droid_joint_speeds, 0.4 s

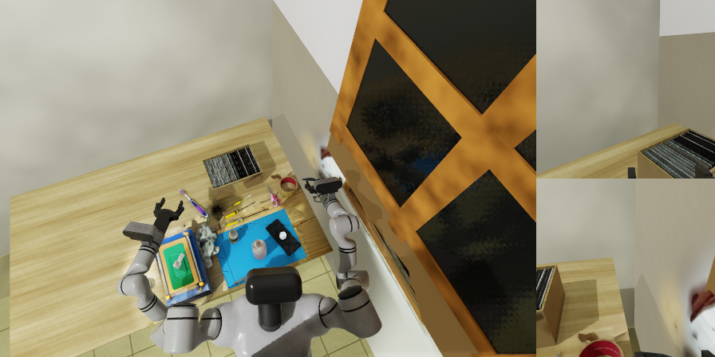R joints 29 119 -69 -107 -163 -78 175, 522 -235 166, 81 11 -57, 14 -99 1, 64. L joints -4 -113 39 122 112 80 -150, 426 329 274, 93 -24 -26, -25 -97 0, 64. Camera -86 3 1334, 48 -3 -88, -8 -100 -1

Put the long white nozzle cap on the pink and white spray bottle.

[-0.66, 0.11, -0.34, -0.49, 0.41, 0.16, -0.26, 0.00, -0.18, 0.84, 0.06, 0.16, -0.05, 0.78, -0.89, 0.41]
